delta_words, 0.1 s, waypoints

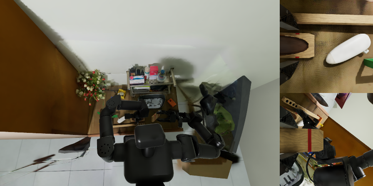R 151 1153 184, -99 11 8, -1 -64 77, 54. L -49 1332 183, -21 98 -2, -8 0 100, 68. Camera 1344, 0 94 33, 100 0 0

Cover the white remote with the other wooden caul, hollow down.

R right 0 tipaway 0 close 41 L up 30 tipright 1 open 1
